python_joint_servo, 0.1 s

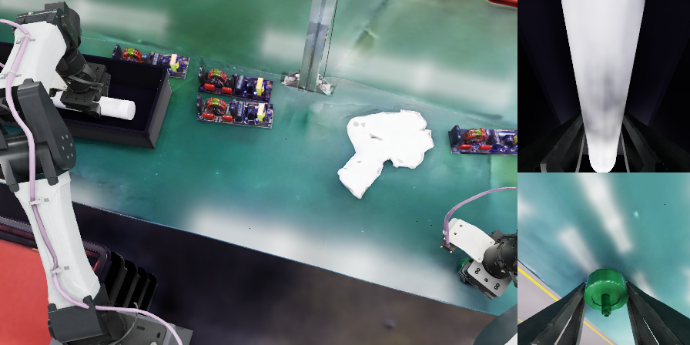R joints -31 112 67 -45 0 -94, 283 -404 14, 0 0 -100, 88 -47 0, 47. L joints 26 145 125 -71 0 -68, 435 442 23, -1 -1 -100, 100 8 -1, 41. Camera 62 -32 799, 37 10 -92, 26 -97 0
right.servo_j([-0.549, 1.950, 1.162, -0.785, 0.000, -1.634])
right.gripper.move(0.047)
left.servo_j([0.456, 2.533, 2.184, -1.234, 0.007, -1.194])
left.gripper.move(0.041)

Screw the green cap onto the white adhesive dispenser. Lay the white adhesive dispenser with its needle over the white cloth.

right.servo_j([-0.552, 1.952, 1.165, -0.787, 0.000, -1.639])
right.gripper.move(0.001)
left.gripper.move(0.000)
